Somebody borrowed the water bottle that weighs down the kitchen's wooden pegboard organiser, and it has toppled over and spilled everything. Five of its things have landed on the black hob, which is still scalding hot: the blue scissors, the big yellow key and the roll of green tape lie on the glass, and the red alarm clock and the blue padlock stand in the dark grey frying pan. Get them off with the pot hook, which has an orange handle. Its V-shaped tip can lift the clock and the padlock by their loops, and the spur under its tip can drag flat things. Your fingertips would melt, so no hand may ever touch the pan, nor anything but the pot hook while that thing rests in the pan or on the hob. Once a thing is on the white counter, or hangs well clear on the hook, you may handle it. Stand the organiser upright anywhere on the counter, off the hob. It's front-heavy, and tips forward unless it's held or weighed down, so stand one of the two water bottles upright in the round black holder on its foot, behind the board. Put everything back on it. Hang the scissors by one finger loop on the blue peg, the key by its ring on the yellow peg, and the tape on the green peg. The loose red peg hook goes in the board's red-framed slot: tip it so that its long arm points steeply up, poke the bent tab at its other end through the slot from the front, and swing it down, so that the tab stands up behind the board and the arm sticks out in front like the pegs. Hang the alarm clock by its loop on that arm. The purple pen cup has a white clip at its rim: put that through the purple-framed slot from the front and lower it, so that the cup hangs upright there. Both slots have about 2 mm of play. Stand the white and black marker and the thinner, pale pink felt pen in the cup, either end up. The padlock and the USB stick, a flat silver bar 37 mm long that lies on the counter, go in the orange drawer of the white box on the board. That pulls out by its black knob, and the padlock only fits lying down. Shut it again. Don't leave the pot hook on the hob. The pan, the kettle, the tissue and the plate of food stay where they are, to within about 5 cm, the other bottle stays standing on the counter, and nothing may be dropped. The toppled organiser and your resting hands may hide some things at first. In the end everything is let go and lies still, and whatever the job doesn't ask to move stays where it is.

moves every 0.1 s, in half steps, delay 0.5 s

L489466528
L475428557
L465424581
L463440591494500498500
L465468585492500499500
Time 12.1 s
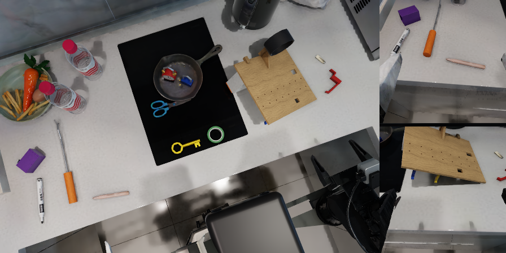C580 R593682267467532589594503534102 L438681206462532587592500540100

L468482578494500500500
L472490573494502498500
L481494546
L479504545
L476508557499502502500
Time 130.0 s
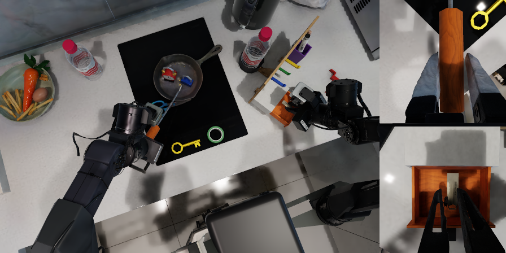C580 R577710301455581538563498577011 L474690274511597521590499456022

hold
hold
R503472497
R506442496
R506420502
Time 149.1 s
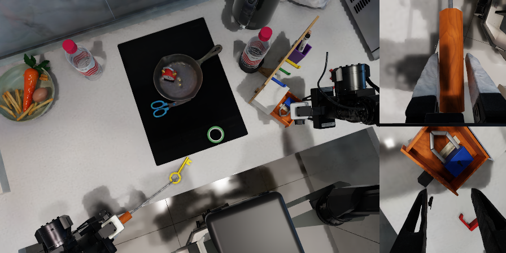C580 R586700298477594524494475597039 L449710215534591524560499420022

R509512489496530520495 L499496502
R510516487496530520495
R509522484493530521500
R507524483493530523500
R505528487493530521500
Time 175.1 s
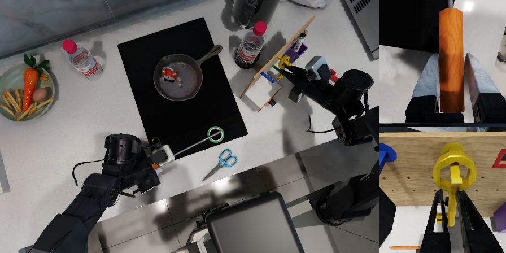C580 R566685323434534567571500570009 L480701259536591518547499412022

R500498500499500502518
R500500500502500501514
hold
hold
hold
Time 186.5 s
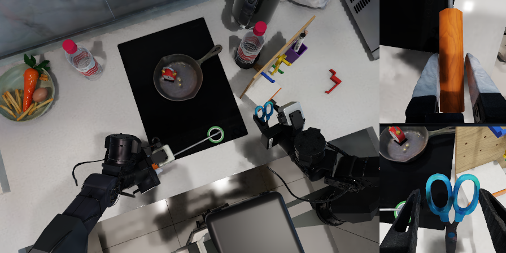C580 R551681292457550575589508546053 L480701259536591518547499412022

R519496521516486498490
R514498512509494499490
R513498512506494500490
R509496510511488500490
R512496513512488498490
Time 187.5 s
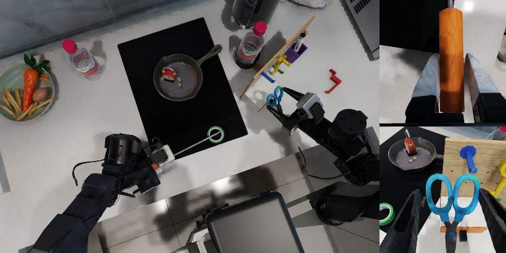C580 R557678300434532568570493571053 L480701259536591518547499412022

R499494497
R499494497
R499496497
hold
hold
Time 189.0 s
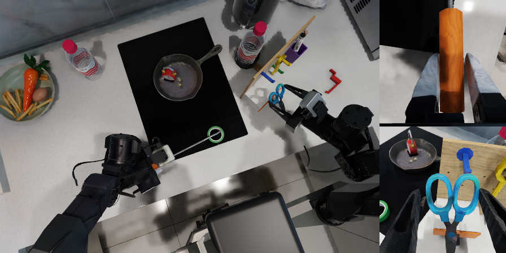C580 R558677302430528565565489575053 L480701259536591518547499412022

hold
hold
hold
hold
R492500508 L500514500
R482500517 L499526502499498502490
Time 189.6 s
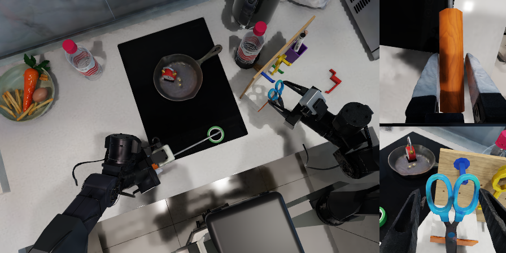C580 R558676304429526566565488575053 L480701259536591518547499412022

R476502521 L501530492
R476506521 L502528484
R482510517502494496490 L508516464
R486510514508492492490 L514506451
R494510510512488487490 L518500440
R497512507515486485490 L517500442500500500490
R502512510517488485490 L518502440
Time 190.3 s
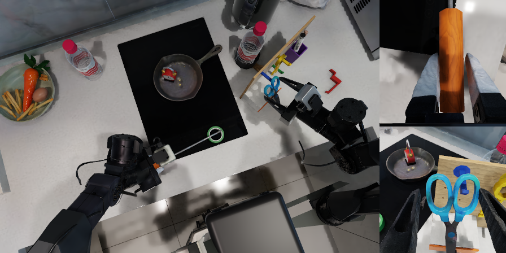C580 R555676307429525566565488575053 L480705259536591519547500412022

R503514508515488485490 L519504443
R503508508508494490490 L518500447
R502502505 L515498454500500500490
L513496462
L509498478
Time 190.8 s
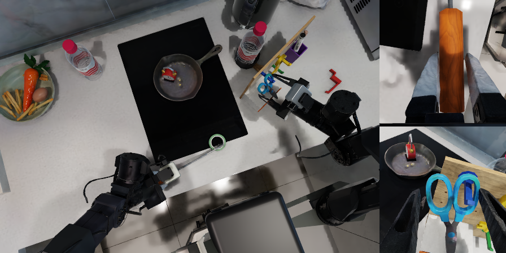C580 R552678309425526561556476579053 L483708247535592518548499413022

L503488493
L500480500
L500480500
L502478505
L502480505
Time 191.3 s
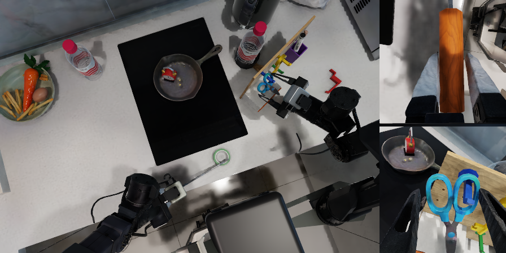C580 R552680310424527559552469580053 L487708236535592518549498413022

L500480504
L501480503
L501486503
L503492503
L501496503
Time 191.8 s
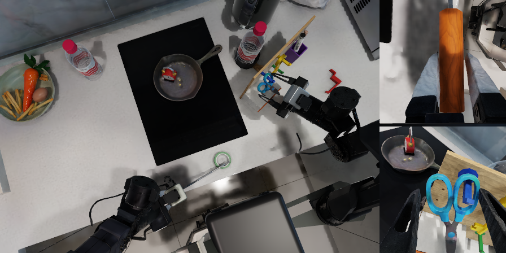C580 R552680310424527559552469580053 L487705235535592517548498413022

hold
hold
R499502502 L489486526499484502490
R498506504 L477474551497470503490
R499506502 L482474549499476502490
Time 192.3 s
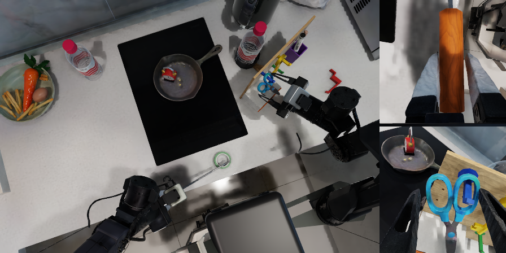C580 R552680310424527559551469580053 L487703235535592518548498413022

R500506500498500499516 L478476549498476504490
R500504500498500499516 L472476553494470504490
R500504500498500499513 L478478549498476504490
L478478549498476504490
L472476551494470504490
L478478547497476503490
L480478548497476503490
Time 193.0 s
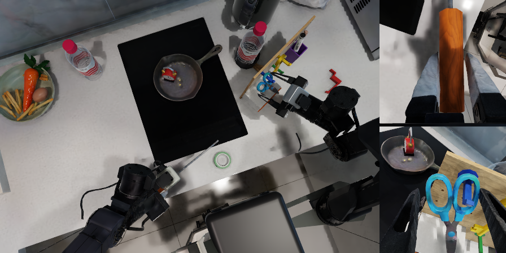C580 R552680310424527559551469580060 L482697245529593522565497424022

L474476552494470504490
L478480547498476504490
R522500479498500495500 L479482545498476504490
R544500457493500491500 L474480548494472504490
R546494456494502493500 L477478551497476503490
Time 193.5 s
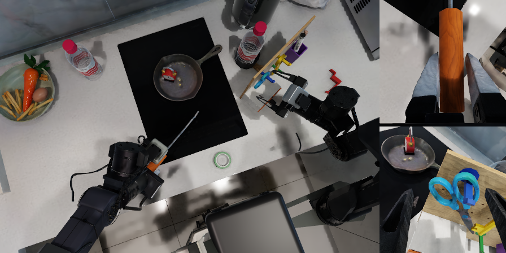C580 R552680310424527559551469580067 L477691257521595525581498441022

R535498458491504490500 L483496541497482503490
R528506453485506485500 L484514533497482503490
R504510458476512484500 L490514520497488501490
R480512470474516485500 L495508507
R461512469473512487500
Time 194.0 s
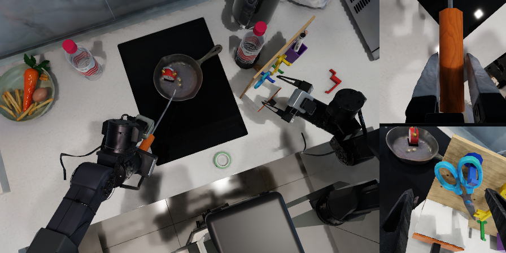C580 R557681306425532558550469581067 L471684268512596526593499462022

R459518468471510486500
R457518467471510486500
R458518470471512486500
R459520468471512486505
R459522468470512483505
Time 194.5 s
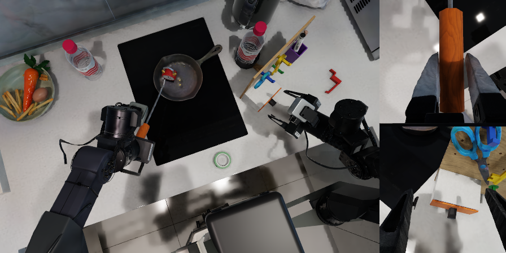C580 R560686297439554558556478580067 L469686273508596525596499471022

R459522468470512483500
R458522470470512483500
R462524471470514483500
R462524471470514483500
R462524471468514483500
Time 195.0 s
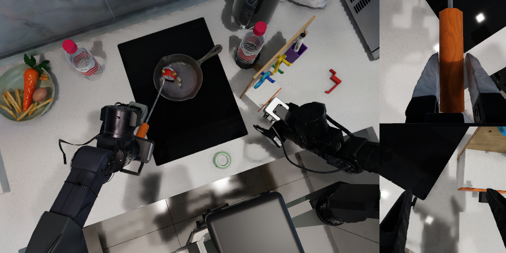C580 R553692290456576549566490575071 L469686273508596525596499472022

R464524472468514483500
R463524474471514481500
R464524472471514481500
R462526471470516483505
R464526472470516483505
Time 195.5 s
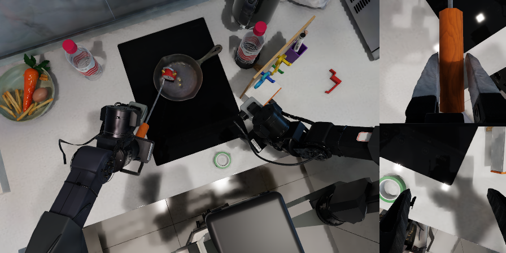C580 R545698283475592530576499565072 L469686274508596525596499472022

R464526472468516483500
R464526472468516483500
R467524476472514484500
R472520478477512486500
R477516482483510489500
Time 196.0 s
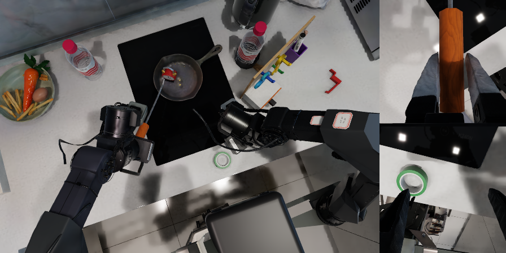C580 R537704276493600506585503552075 L469686274508596525596499472022

R485508489490504494500
R487506490491504496500
R487506490491506496500
R487508490492506494500
R489510489490506494500
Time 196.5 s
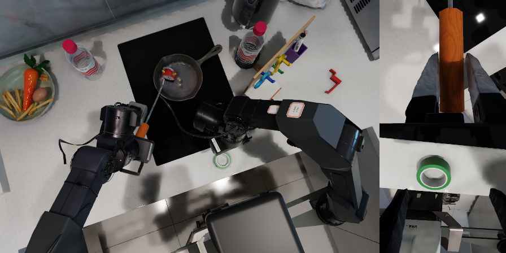C580 R530709270506598482592501539076 L469686274508596525596499472022

R489508489490506494500
R489508491491506496500
R492506494494504498500
R497502497
hold
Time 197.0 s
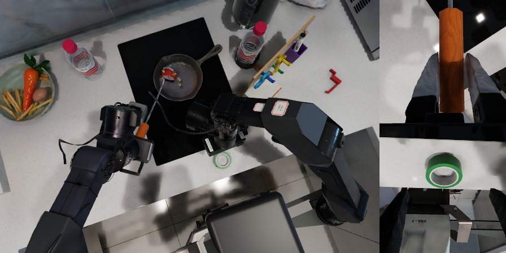C580 R528711268510596473594500535076 L469686274508596525596499472022

hold
hold
R502520490
R507536483
R511538479
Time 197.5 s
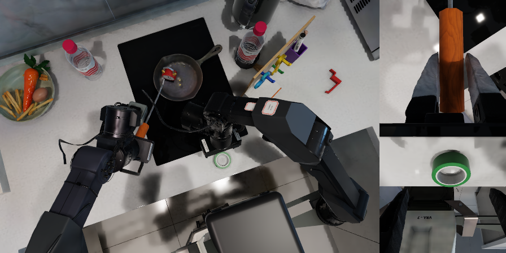C580 R526712266512594468595499532076 L469686274508596525596499472022

R508532482
R506526485
R505524487
R505520489
R501514492
R502512494
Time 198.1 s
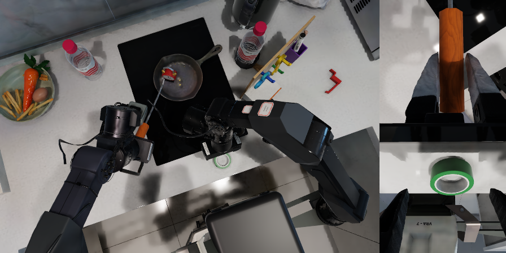C580 R527718264511594468595499531076 L469686274508596525596499472022

R500514494
R503516493
R503516493
R502510494500498500460
R502506496500498500460
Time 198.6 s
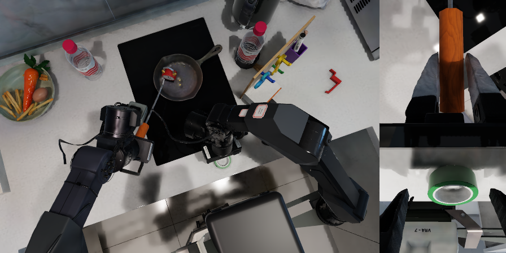C580 R527722262511594468595499532076 L469686274508596525596499472022

R499502497500500500460
R499502497500500500460
R499502497500498500460
R499502497500498500460
hold
